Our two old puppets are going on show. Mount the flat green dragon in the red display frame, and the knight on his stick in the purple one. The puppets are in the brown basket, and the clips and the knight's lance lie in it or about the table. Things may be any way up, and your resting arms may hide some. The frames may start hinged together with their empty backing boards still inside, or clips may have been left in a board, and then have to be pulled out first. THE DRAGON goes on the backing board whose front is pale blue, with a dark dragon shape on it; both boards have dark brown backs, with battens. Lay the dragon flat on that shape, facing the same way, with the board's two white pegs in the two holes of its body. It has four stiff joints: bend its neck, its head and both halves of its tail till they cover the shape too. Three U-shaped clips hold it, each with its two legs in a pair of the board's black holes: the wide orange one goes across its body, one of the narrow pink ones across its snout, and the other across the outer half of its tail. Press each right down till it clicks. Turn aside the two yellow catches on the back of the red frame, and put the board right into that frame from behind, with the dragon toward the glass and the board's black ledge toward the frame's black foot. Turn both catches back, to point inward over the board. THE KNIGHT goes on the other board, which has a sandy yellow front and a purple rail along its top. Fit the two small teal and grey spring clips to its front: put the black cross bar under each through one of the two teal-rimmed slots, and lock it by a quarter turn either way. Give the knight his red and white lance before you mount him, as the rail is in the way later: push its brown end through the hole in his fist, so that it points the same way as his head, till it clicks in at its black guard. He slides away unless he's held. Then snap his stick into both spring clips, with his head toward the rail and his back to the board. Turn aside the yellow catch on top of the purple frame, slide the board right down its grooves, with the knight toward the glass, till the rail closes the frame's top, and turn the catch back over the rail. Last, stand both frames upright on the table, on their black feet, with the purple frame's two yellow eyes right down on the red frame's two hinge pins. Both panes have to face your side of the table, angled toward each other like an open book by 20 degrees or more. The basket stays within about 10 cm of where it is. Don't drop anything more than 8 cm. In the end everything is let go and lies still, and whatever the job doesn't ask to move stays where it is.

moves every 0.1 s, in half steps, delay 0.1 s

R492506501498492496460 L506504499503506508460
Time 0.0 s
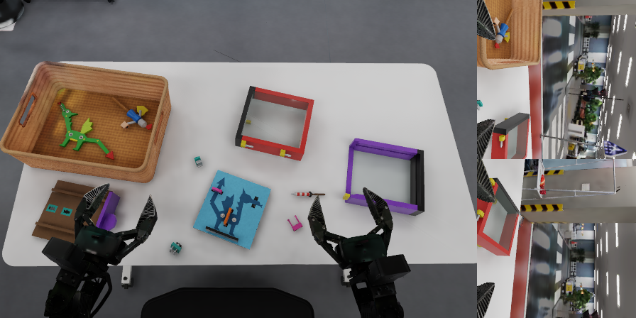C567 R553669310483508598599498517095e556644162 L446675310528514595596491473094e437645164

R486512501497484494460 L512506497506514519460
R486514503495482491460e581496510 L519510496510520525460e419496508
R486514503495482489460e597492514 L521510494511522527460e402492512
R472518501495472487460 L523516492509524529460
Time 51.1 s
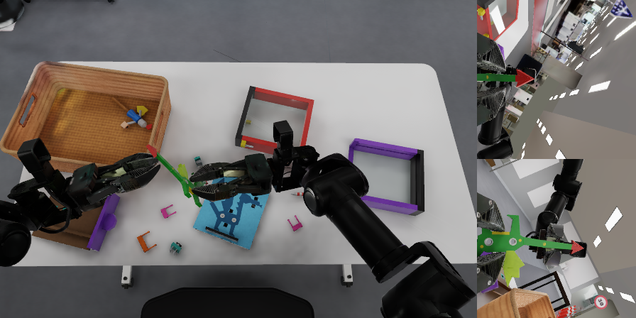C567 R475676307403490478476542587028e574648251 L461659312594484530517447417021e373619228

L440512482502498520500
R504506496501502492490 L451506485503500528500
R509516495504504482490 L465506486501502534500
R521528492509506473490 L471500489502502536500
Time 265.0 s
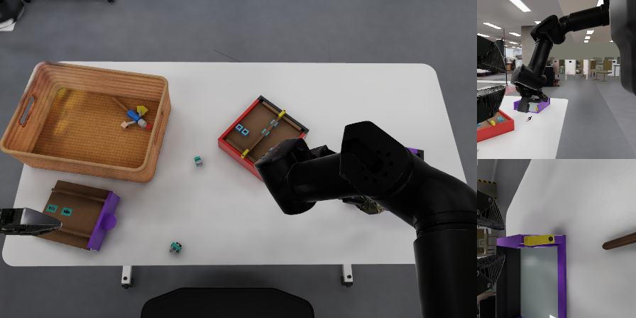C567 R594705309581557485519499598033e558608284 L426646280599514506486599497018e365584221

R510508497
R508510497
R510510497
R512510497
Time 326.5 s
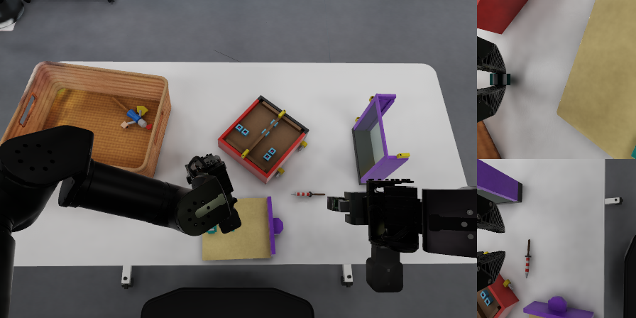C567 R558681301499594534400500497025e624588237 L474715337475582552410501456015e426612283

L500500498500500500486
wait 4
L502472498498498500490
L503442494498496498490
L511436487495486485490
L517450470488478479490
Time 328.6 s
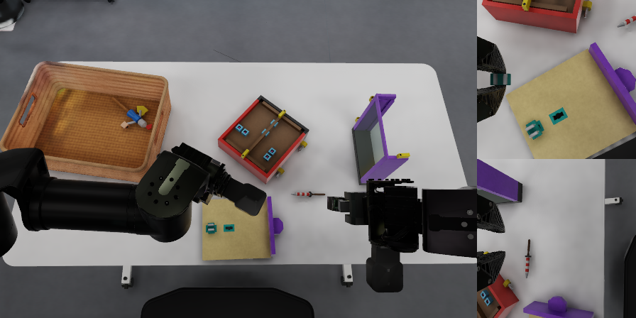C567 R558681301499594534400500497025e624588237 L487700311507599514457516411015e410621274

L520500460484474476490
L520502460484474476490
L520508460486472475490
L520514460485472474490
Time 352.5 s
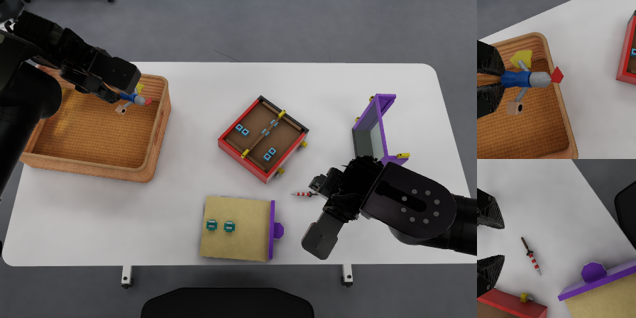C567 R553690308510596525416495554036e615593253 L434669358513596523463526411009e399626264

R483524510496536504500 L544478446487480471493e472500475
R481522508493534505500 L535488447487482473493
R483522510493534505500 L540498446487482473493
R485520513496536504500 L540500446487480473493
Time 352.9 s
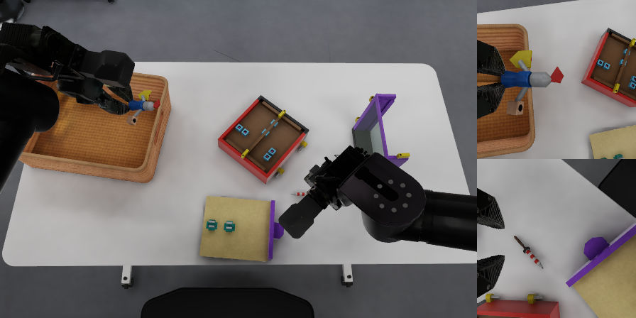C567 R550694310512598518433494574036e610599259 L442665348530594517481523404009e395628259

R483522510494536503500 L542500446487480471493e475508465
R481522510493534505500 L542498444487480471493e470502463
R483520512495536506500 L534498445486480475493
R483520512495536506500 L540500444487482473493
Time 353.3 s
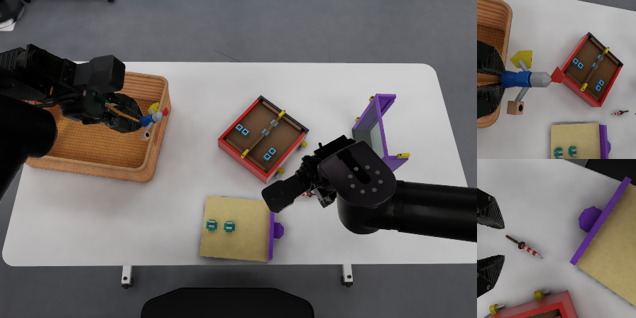C567 R547698313513598511455496589036e603604265 L450665337547587513501515401009e391631252

R481522512495534506500 L542500446487480473493
R480522514495536506500 L542500446487480471493e496526455
R483518510496530504500 L542504446487480471493e499530450
R487514509498524504500 L534510445487480473493
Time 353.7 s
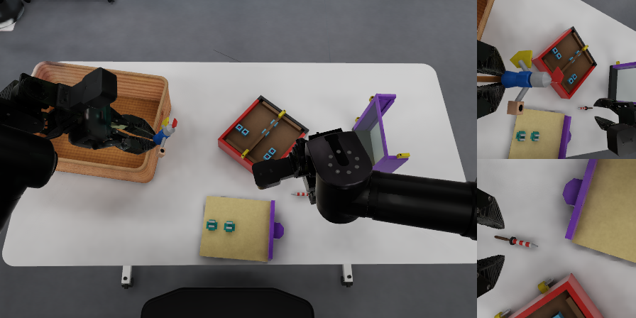C567 R545702315512599505480498598036e597610268 L458665326562577513517503402009e392638243

R489512505498518504500e482526502 L540522446487480473493
R489512505498516502500 L538534446487480473493
R492508501498510502500 L526524464492488483493
R494504499 L519534472493490485493
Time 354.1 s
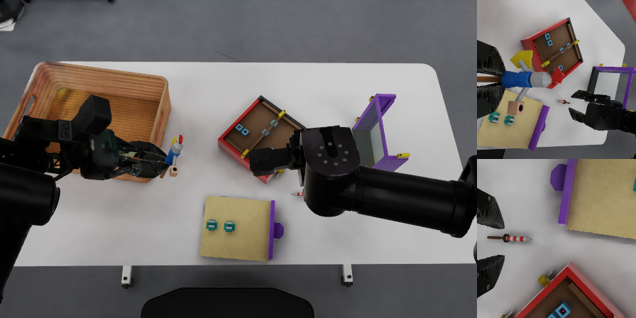C567 R543704317511599502492499600036e593614269 L465670316573566516530490405009e396647230

L521544472494488483493
L526558460488488481493
L524556466490488483493
L519554472491488485493
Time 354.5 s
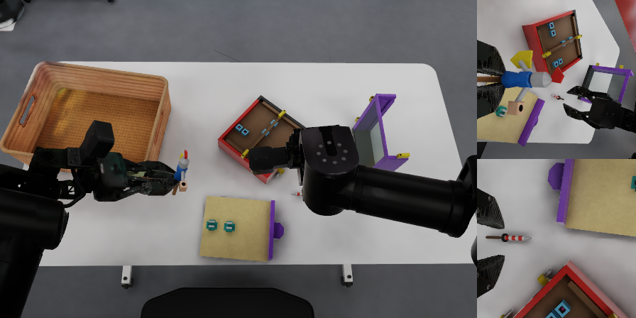C567 R543704317511599502493499600036e593615269 L470679310579559519535482408009e402653219

L517548476493490487493
L512538479495492489493
L507524487497496494493
L505520490496496496493
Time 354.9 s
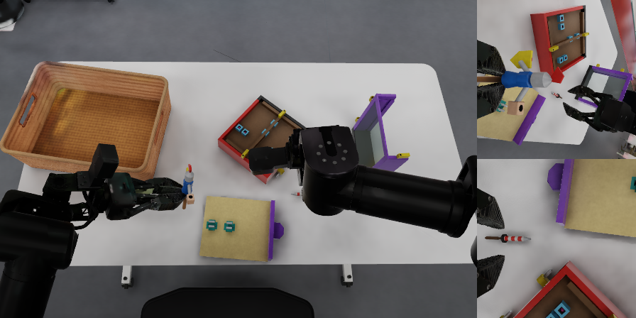C567 R543704317511599501493499600036e593615269 L473688306582553521539475411009e408656210

L507518493498496496493
L507518489497496494493
L505514492496498496493
L505514494498498496493
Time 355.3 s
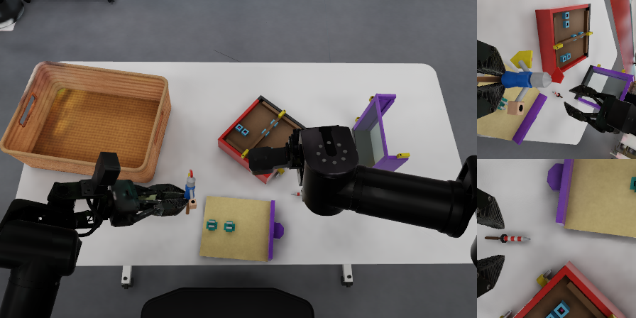C567 R543704317511599501493499600036e593615269 L474691304583551522540472413009e410657207

L507512495498498496493
L505514492498496496493
L504510496
L502506496
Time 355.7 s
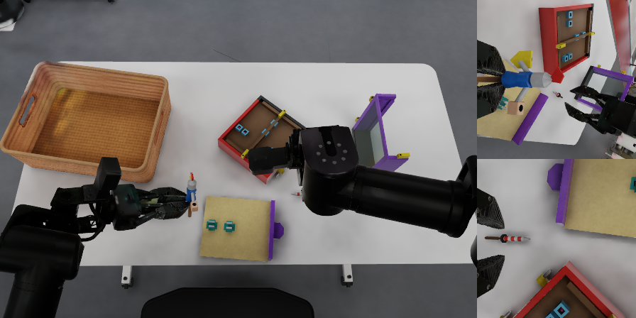C567 R543704317511599501493499600036e593615269 L475694303584549523541471414009e412657205

hold
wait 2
R484498494497500508500 L495500485505496492493
R469496487494498516500 L491500473513492487493
R455494483493498525500 L482506456518488484493
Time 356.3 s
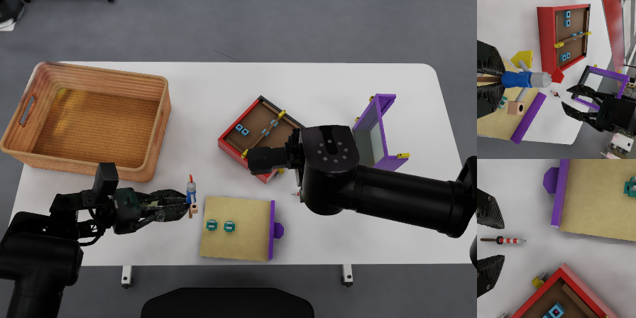C567 R540704316507600500493501600036e593616269 L474693301585545527542473413009e413657200

R448494479491498531500 L479506450520488480493
R442494476491498533500 L475510447518488480493e506472416
R438494476491498533500 L475508447518486480493e499468432
R436494473490498535500 L479510454516490485493
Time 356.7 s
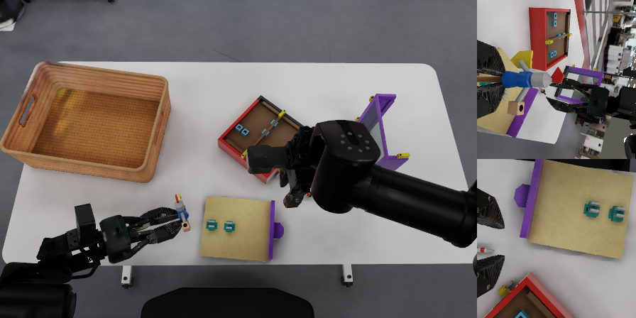C567 R528703311485599492489506599036e596619264 L471693292588527540545480413009e418654184

R438492476490498535500 L486512462511492487493
R442494476488500535500 L492504483507496493493
R440494476488500535500 L497506494e468486497
R442496476490500535500 Le456486502
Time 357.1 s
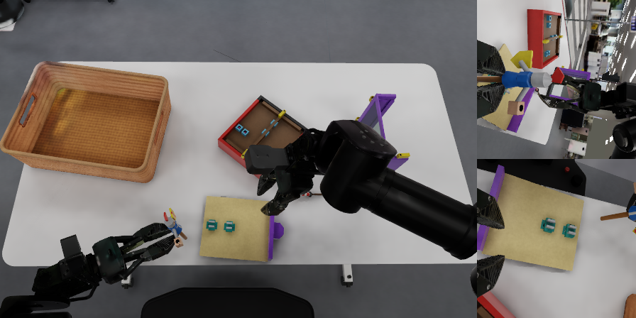C567 R513701304460590484484511598036e598625259 L468694287587517546548483414009e419651177

R440496476490498535500 L501502494
R442496474489498533500 L502500496
R438496476489498533500
R436496475488498535500e476544475
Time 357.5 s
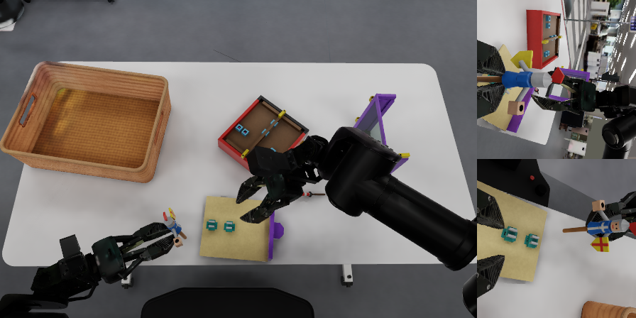C567 R500699299439575476479514597036e597631254 L468694287587517545548483414009e414649178

R438498474488498535500e472546475 Le476490502
R441498472489498533500 Le476490502
R448498477489498527500 L502502496
R461498484492500519500
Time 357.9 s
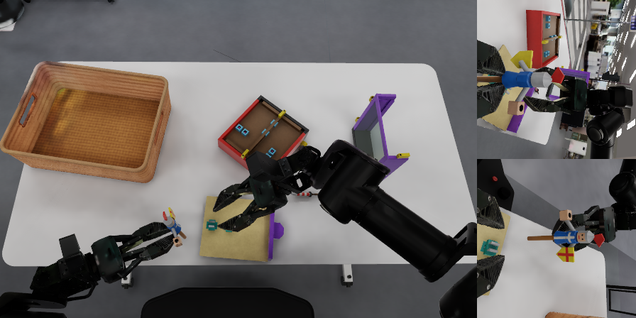C567 R487698293423556469473515595036e592639250 L468694287587517545548483414009e412648178

R469500489494500518500
R475500489494500516500
R479502490495500512500
R483500492497498510500
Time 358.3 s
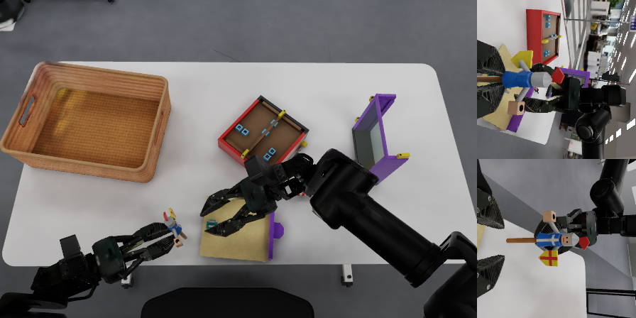C567 R480697291417545467471515594036e588643249 L468694286588517545548483414009e412648178

R488500495497498506500
R490500497498500504500 Le488494501
R488498497497500506500 Le488494501
R486498495497500508500
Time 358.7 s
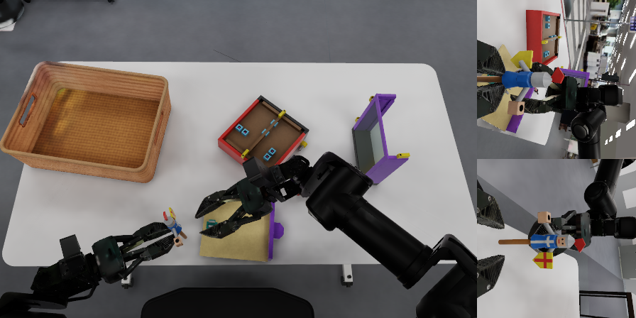C567 R478697290415540465469516594036e585644249 L468694287587517545548483414009e411648178

R489500493497500508500
R490502495
R494502497
hold
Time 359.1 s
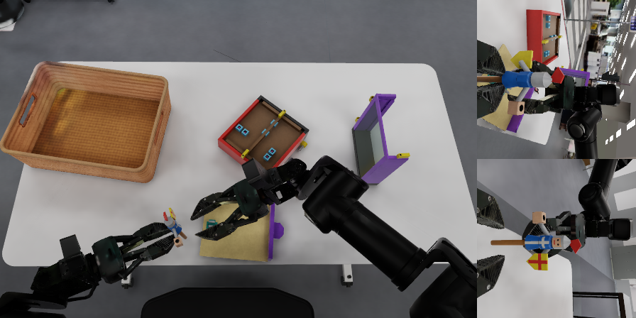C567 R475697289414536465468516594036e584646248 L468694286587517545548483414009e410648178

hold
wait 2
R516502506503500492500 L500500500490496497493
R531504513506502484500 L500500498482494496493
R550506523509504475500 L500496496476492496493
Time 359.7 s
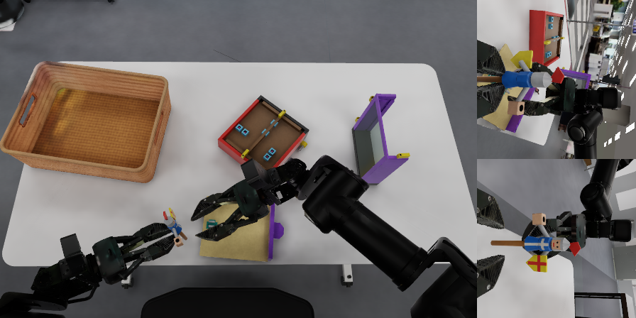C567 R477697289415539465469516594036e585645248 L468695286587518546549478416009e410647177

R558504526511504469500 L498494496470488495493
R563502529512502465500 L501494494468488495493
R565504529512502465500 L503494494468490495493
R567504531514504465500 L500494496468490495493
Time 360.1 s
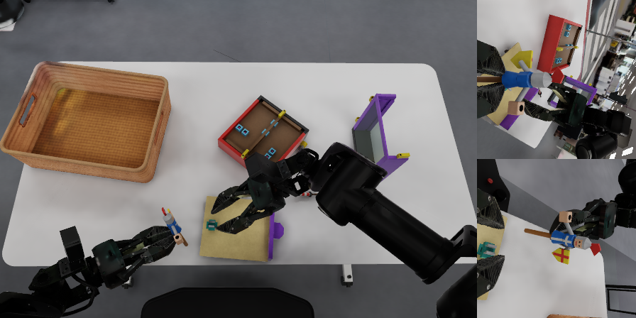C567 R489699294425559470475517595036e592638250 L468695285584526548555458427009e409645174

R569504529514504463500 L500492496468488497493
R567502529512502463500 L500492496468488497493
R565502529512502465500 L502492496468488495493
R565504529512504465500e506476517 L500494498468488495493
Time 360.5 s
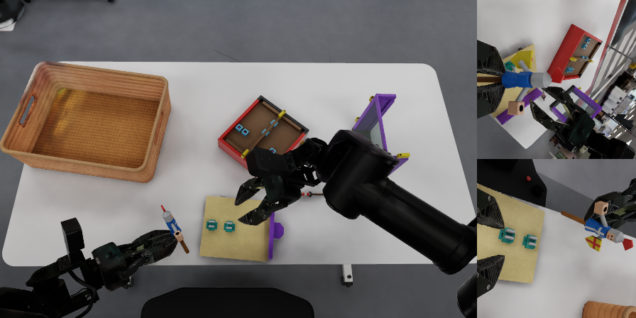C567 R503701299443579478483515597036e597631254 L469695284581535548558440445009e409644174

R568504527512504463500 L500492500469488493493
R566502527512504465500 L500490500470488495493
R567502529512502465500 L498492502472490495493
R569504529510502463500 L500490504480492496493
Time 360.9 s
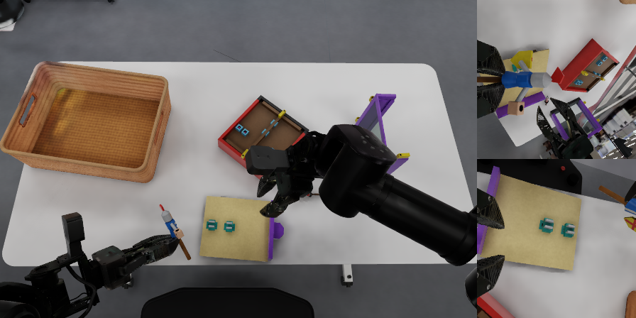C567 R517702305464592486489511599036e597626258 L469695282578543545559427467009e412648176

R568504527510504463500 L497494506486492499493
R560504526512504465500 L500494504492496499493e483498508
R552504521509502471500 L497494506e466488503
R539502516506500479500 L496504498
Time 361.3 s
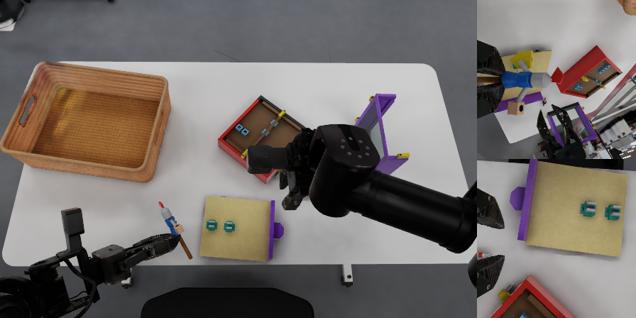C567 R530703310489599494495506600036e596621263 L469693283577546544559423476009e414650179

R535500516506500482500 L502502496
R531500513506502484500
R527500513503502486500 Le484492500
R519502510503500488500 Le482492500
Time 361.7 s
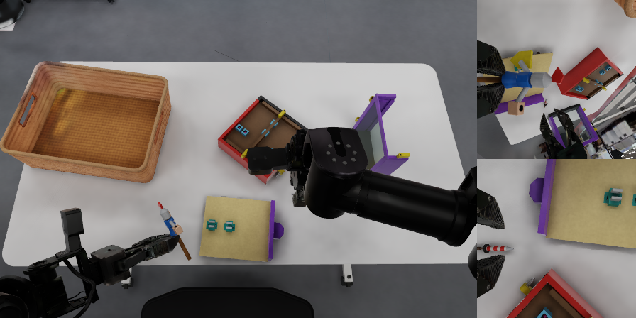C567 R537704313501600497496503600036e594619266 L469693283577546544559423476009e412649179

R513500509503500492500 L498504498
R512500505503500494500
R515498508503502492500
R515500508503502492500
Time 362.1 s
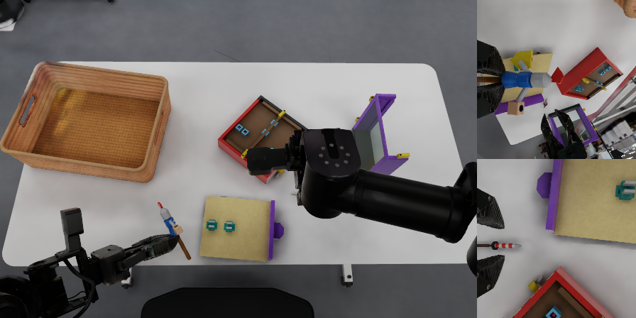C567 R540704314506600499496501600036e593617268 L469694283577546544560423476009e410648179

R513500509503500492500
R513498507503500492500
R508498505
R502498502e498508496
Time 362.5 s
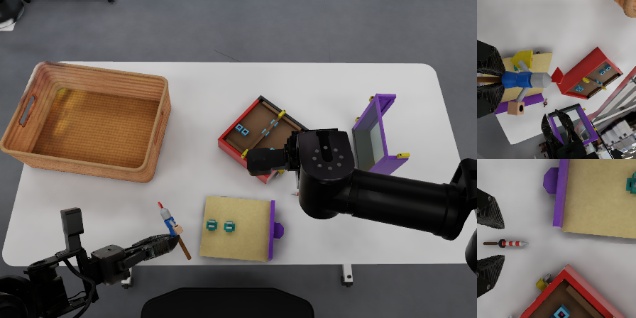C567 R542704315511599500497500600036e592617269 L469693283577546544560423476009e410648179

Re500508496
hold
hold
R502498504
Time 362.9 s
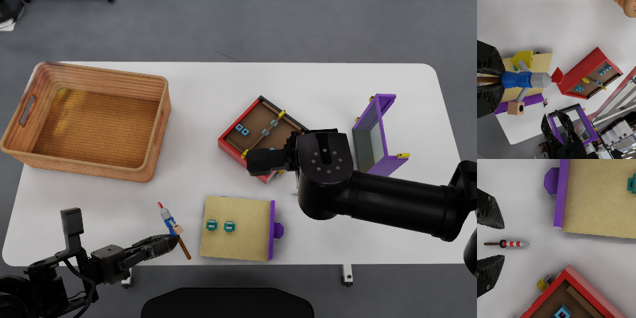C567 R542704315512599500497500600036e592617269 L469694283577546544560423476009e410648179

hold
hold
hold
hold
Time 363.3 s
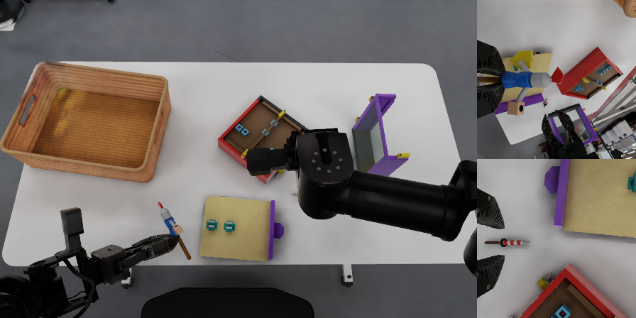C567 R542704315512599501497500600036e592618269 L469694283577546544560423476009e409648179

R502520500500500500489
R502534500500500500489
R502538496498500498491
R500522498
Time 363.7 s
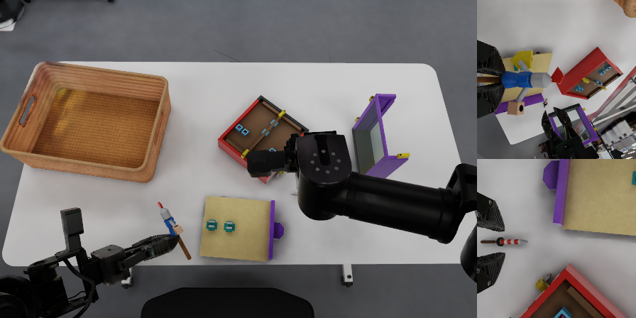C567 R543708316512599501497500600028e591619268 L469694283577546544560423476009e409648179

R502518500
R502520500
R502522496
R500518498
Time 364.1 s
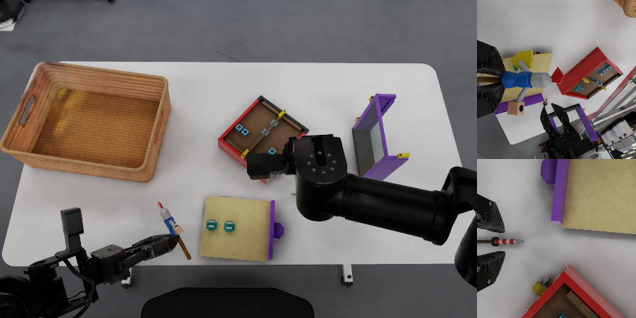C567 R543712316513599501497500600026e590621268 L469694283577546544560423476009e409648179

R500516498
R500516498
R500516498
R500512498
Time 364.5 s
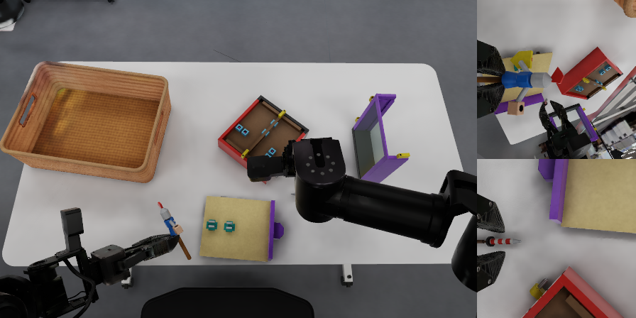C567 R544715316513599501497500600026e590623267 L469694283577546544560423476009e409648179

R498506498500502500475
R498502498500502500475
R498502498500500500483
R500502498500500500494
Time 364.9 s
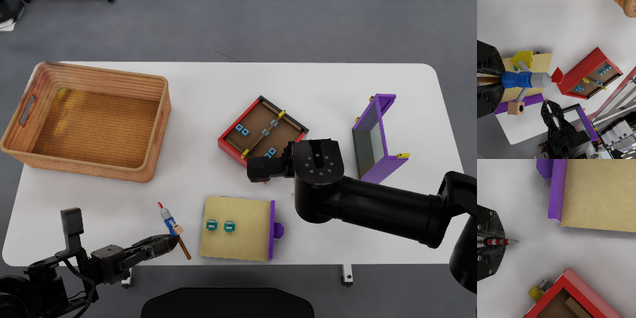C567 R544716316513599501497500600007e590623267 L469694283577546544560423476009e409648179

R500502498500500500494
R500502498500500500494
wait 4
R500472502498500502494
R499444506498502504494
R506438543501510510494
R507450567502518518494
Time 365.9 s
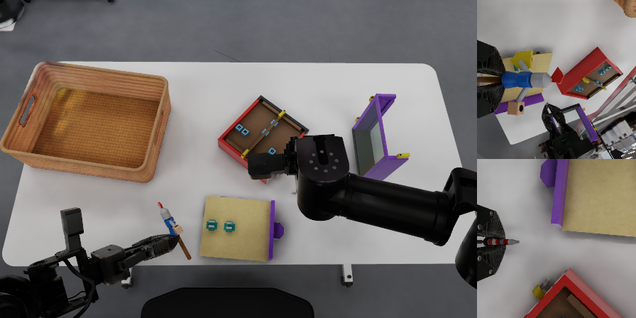C567 R543710316510599499498502600007e591621267 L469694283577546544560423476009e409648179

R510466559502518516494
R506470557500520518494
R502470559498524524494
R505474549500518516494
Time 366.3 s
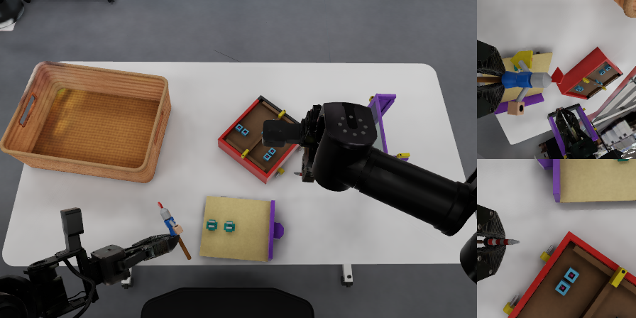C567 R544704327497600497511503599007e592619267 L469694283577546544560423476009e409648179

R496474536500516518494 Le490494499
R486470535498520524494 Le488494499
R486460543499526528494
R480460534499526528494
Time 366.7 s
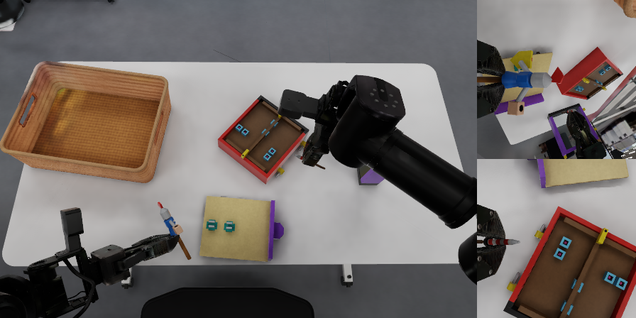C567 R543698334481598497524507597008e593620267 L469694283577546544560423476009e408647179

R477462526499528528494
R476462522499528528494
R474462519499526528494 L520500516501500508493
R472460517499526528494 L539502534504498519493
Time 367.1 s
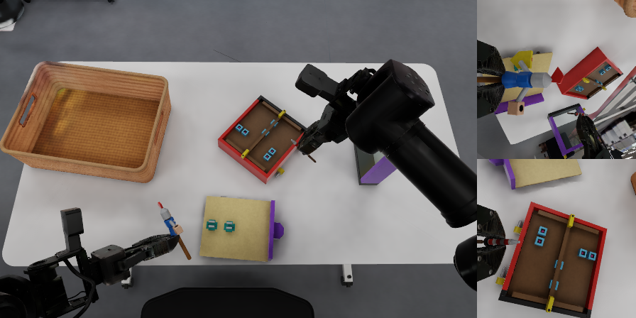C567 R538691339462592502540515590008e593622265 L469694283576548544561424477009e409648180

R473464513497522526494 L558490546508498523493
R475468510498520524494 L559492548506498525493
R481474508500516520494 L554490544506500519493e511526551
R479472504500516520494 L554490544506500519493e502520557
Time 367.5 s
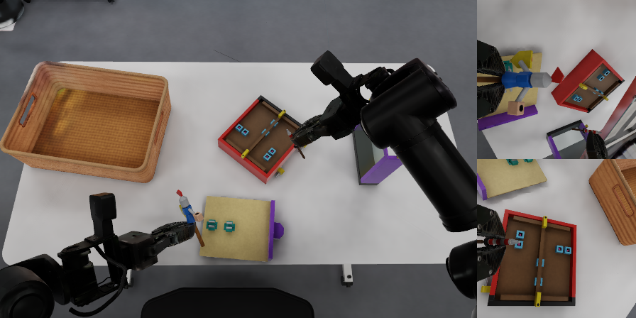C567 R533685341447585507551524583008e592626263 L478695291566559547573436477009e417655188

R474470501498518520494 L552500543506500525493
R474472501498516518494 L558492540506500521493
R472472495500516520494 L556494542506500521493
R469470489500518522494 L558498546506500523493e527518575
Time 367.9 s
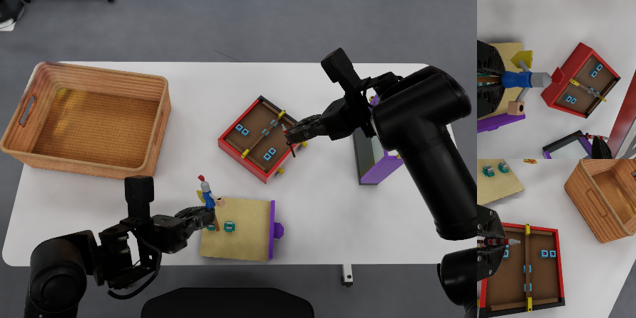C567 R528680341438577513556532576008e591632259 L488695300554568550584451476009e422660199

R471474487498518520494 L554494542504500521493e513510574
R468474481500516518494 L549498537504500521493
R466474476500514518494 L547498537504498519493
R468476477498512516494 L543496530502500516493
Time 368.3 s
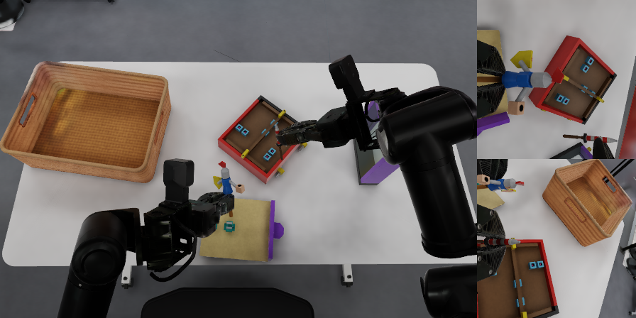C567 R522676337431569521561540569008e587640254 L497695308542574553591466476009e428663212

R476480483499512512494 L534498524503500512493e501498552
R485486490501506508494 L519498514503500506493e470494539
R487488491501504506494 L509504509501502508493
R489488491501506506494 L513500511501500506493
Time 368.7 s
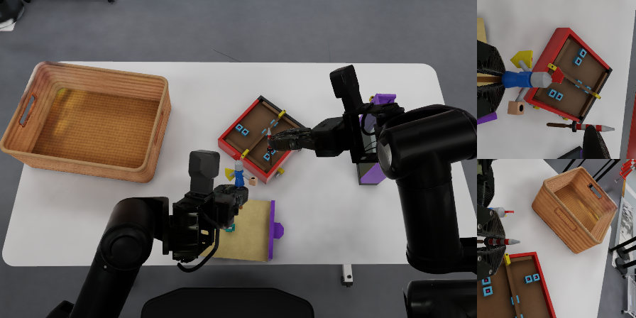C567 R518673333427564525562545564008e582646249 L502695312536576554593473476009e431663221

R485486490499506508494 L515496512502500504493e489494531
R493490493499506506494 L511500509502500504493e474492534
R498492496500506504494 L505502511501500506493
R495492493500504504494 L509500507499500506493
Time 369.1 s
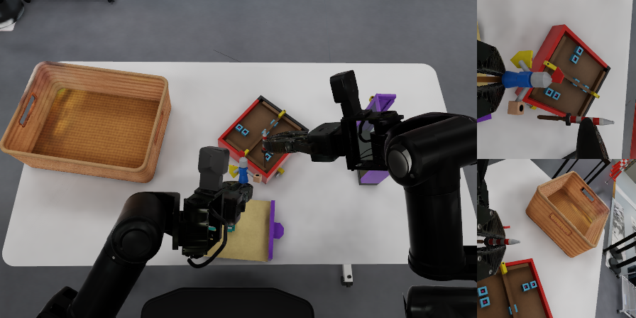C567 R515671331425561527562548562008e582647247 L505695314533577555594477476009e429662226

R495492493500504504494 L511498509e491492529
R498494496 L509498507502500502493e477490530
L497500506
R502496502
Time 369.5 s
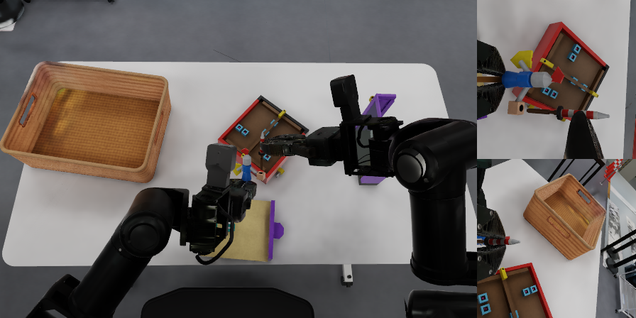C567 R514671330425559528562550560008e583648245 L506695316531578555595479476009e428661230

R502498502
R502498502
R502498502
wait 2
R502504500504500500494
R500510496
R501518490504500500494
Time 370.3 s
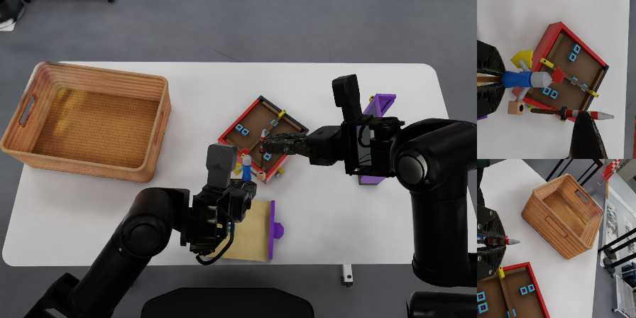C567 R514670330425558530562549561008e584648244 L506695316531578555595479476009e427660231

R497512492
R499508494e519494490
Re516492498
R504506500
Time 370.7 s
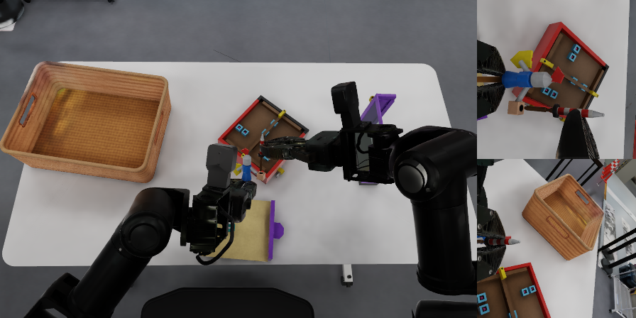C567 R514672329424557531562548562008e586648241 L506695316531578555595479476009e427660231

R500500500
R500500500
hold
hold
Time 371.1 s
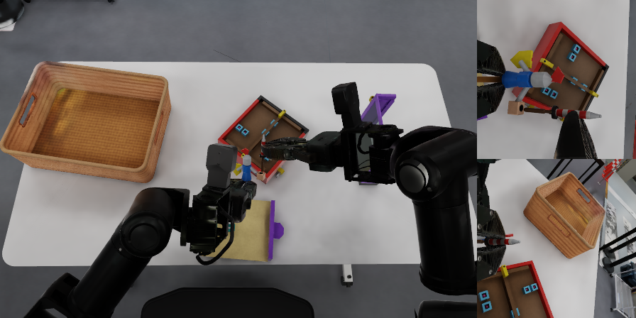C567 R514673329425558531562548562008e586648241 L506695316531578555595479476009e427660231

hold
hold
R496504496
R495508493
